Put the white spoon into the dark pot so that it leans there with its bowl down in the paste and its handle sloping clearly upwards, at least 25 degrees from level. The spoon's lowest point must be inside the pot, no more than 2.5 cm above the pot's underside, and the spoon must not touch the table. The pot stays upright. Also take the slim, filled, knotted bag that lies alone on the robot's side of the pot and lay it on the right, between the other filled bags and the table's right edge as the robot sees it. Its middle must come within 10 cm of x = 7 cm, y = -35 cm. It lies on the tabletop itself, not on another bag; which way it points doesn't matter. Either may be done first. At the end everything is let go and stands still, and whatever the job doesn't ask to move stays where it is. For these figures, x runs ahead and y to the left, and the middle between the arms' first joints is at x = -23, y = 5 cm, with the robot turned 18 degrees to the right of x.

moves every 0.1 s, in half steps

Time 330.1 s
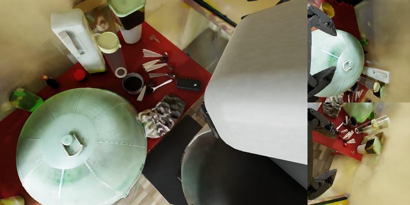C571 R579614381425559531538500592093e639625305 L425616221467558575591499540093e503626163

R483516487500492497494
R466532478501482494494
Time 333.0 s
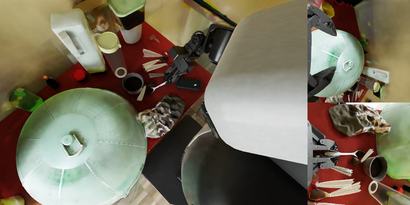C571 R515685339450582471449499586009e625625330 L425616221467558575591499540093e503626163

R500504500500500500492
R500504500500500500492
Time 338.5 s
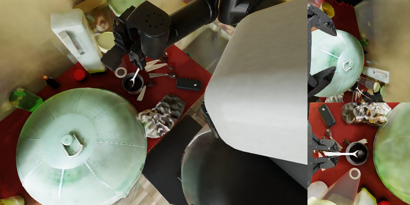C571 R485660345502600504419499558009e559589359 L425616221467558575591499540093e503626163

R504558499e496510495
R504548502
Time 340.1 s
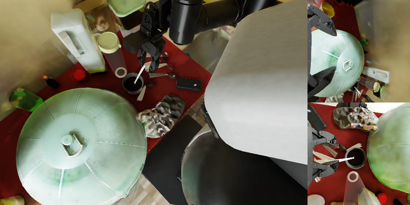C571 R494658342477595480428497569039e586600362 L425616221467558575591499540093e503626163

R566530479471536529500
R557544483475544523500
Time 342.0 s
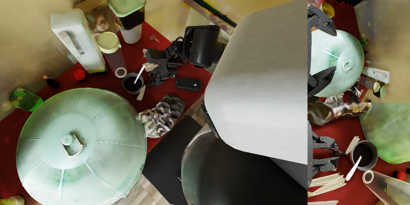C571 R497684338451586486471499596019e604628338 L425616221467558575591499540093e503626163

R502504499499500498492
R502504499499500498492
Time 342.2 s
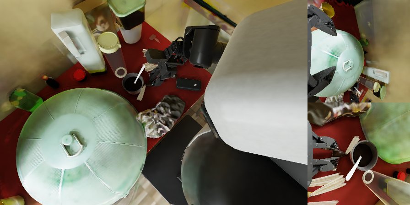C571 R497684338452586486471499596019e604628338 L425616221467558575591499540093e503626163

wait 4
R514476505
R527450510
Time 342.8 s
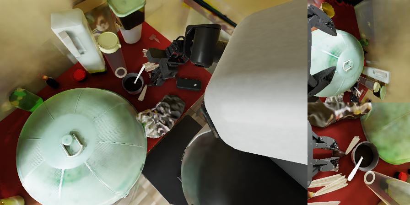C571 R500682338453587485471501596019e605627339 L425616221467558575591499540093e503626163

R542430536502480503490
R557424555502462503490
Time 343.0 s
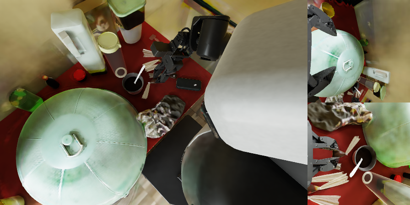C571 R505674340454586479461501592019e610621344 L425616221467558575591499540093e503626163

R562454578506452501490
R552482578506444501490
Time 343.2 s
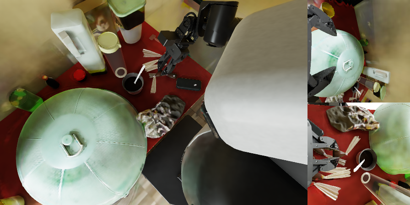C571 R510670347458586471443499582019e617611350 L425616221467558575591499540093e503626163

R558502579503442498490
R556502580503442498490
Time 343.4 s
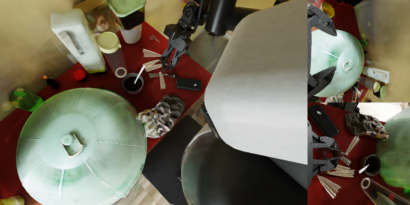C571 R516670353466586462425499566019e618605353 L425616221467558575591499540093e503626163

R554502580503444498490
R551502579502444499490
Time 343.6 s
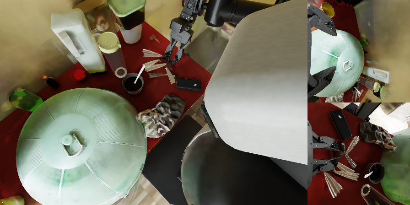C571 R522670360476586456412499548019e616604356 L425616221467558575591499540093e503626163

R551506579500444500490
R550512582502444499490
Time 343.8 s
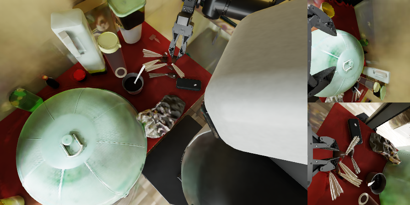C571 R528671368486586451404500526019e609604357 L425616221467558575591499540093e503626163

R541534569502464499490
R529554556501484502490
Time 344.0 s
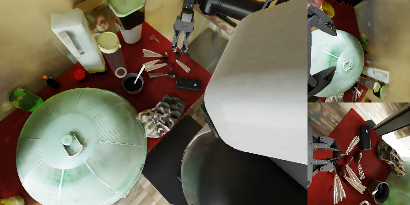C571 R532676374492587451401499515019e602606358 L425616221467558575591499540093e503626163

R520556530
R505546511e472496506
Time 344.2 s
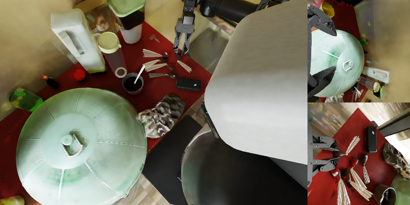C571 R534681377492586450401499514019e598606358 L425616221467558575591499540093e503626163

R497524502e486488508
R504508505
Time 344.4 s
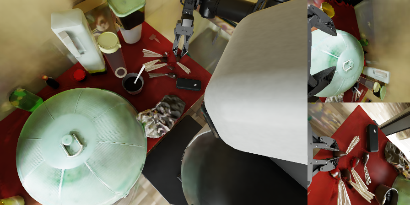C571 R534684377492586450401499514019e597606359 L425616221467558575591499540093e503626163

R501502504
hold
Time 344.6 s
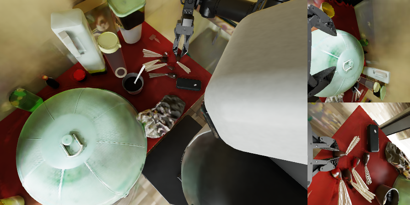C571 R534684377492586450401499514019e597605359 L425616221467558575591499540093e503626163

hold
hold
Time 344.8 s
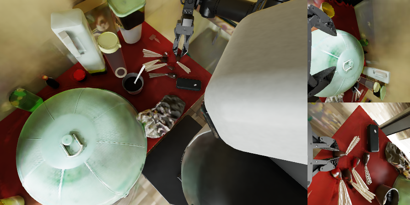C571 R534684377492586450401499514019e597605359 L425616221467558575591499540093e503626163

R500500500500500500522
R500500500500500500522
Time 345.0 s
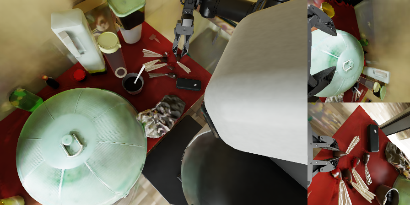C571 R534684377492586450401499514028e597605359 L425616221467558575591499540093e503626163

R500500500500500500517
R499498498500500500507
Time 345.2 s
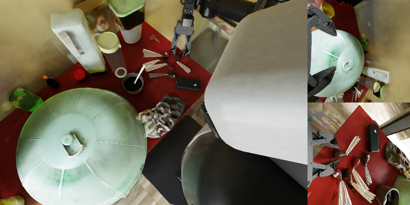C571 R534684377492586450401499514039e597605359 L425616221467558575591499540093e503626163

R500498500
hold
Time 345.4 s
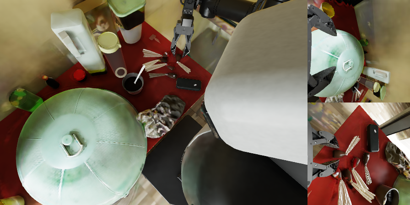C571 R534684377492586450401499514039e597605359 L425616221467558575591499540093e503626163

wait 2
R501478504
R502456509
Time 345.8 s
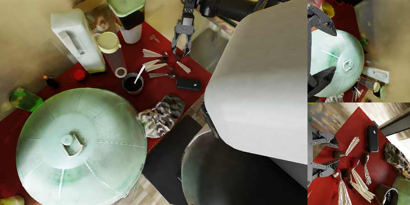C571 R534681377493586450401500514039e598604360 L425616221467558575591499540093e503626163

R497428517501500502508
R498412521501500502508
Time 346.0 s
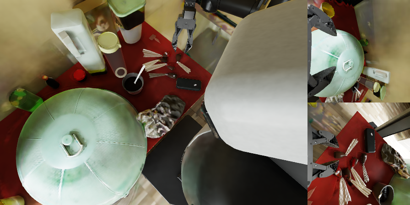C571 R535674379493586450401500515043e600602361 L425616221467558575591499540093e503626163

R497420520501500502509e517454520
R496438515501498502505e511456519
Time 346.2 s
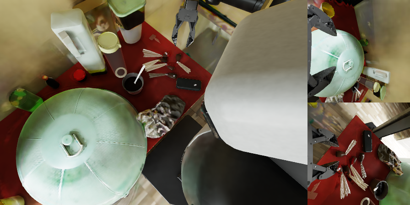C571 R534666381492586450401499515048e601598362 L425616221467558575591499540093e503626163

R502468509
R500488503
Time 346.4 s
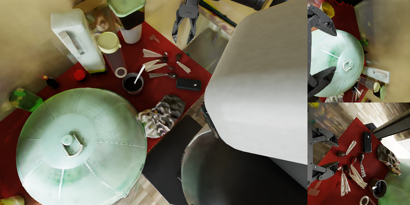C571 R534664382493587450401499514049e602596363 L425616221467558575591499540093e503626163

hold
hold
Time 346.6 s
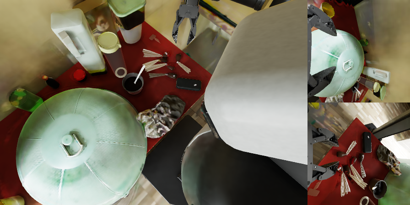C571 R534664381493586450401500514049e602595363 L425616221467558575591499540093e503626163

hold
hold
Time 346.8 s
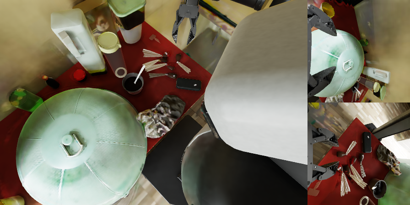C571 R534664381493586450401500514049e602595363 L425616221467558575591499540093e503626163

hold
hold
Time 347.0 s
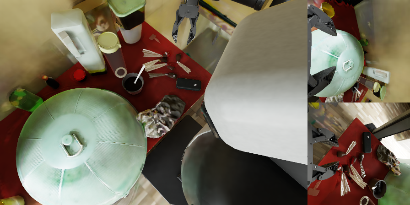C571 R534664381493586450401500514049e602595363 L425616221467558575591499540093e503626163

hold
hold
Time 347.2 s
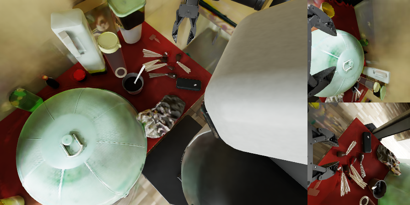C571 R534664381493586450401500514049e602595363 L425616221467558575591499540093e503626163

hold
hold
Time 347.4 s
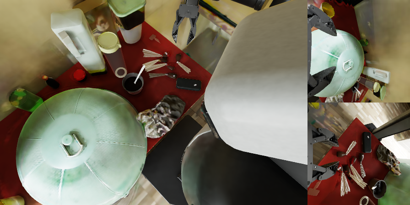C571 R534664381493586450401500514049e602595363 L425616221467558575591499540093e503626163

hold
hold
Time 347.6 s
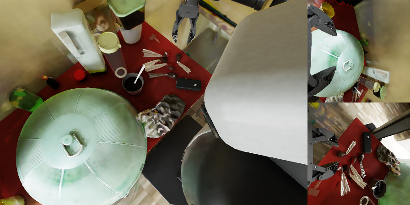C571 R534664381493586450401500514049e602595363 L425616221467558575591499540093e503626163

done
